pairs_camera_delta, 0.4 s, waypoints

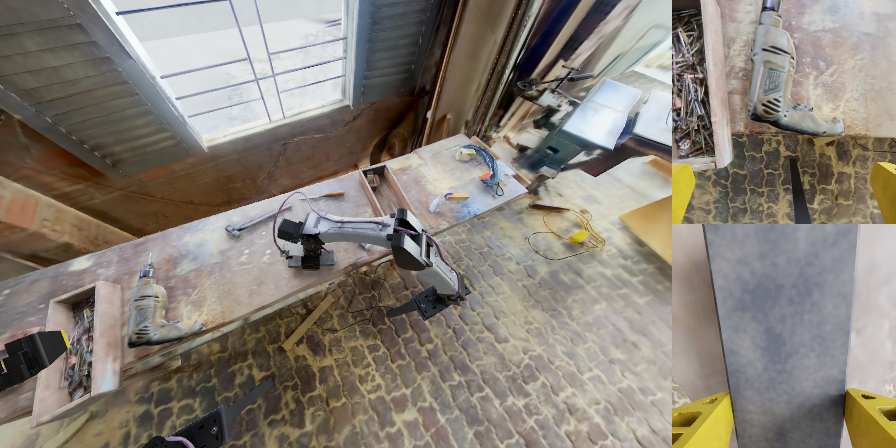R -94 127 711, -14 49 86, -4 -87 49, 58. L -556 236 337, -19 8 98, 91 -37 21, 94. Camera 724, 0 -50 -87

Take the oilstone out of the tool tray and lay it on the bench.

R: position x=-23 y=-2 z=-7 rotation rx=+0.6 ry=-5.1 rz=+1.4 grip=-41
